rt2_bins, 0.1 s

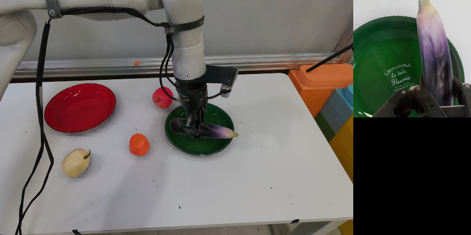R 548 -95 83, 0 -17 -99, -100 -7 1, 33. Camera 134 -214 613, 61 28 -74, 40 -91 -1

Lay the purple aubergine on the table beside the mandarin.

0 122 134 135 131 128 129 255
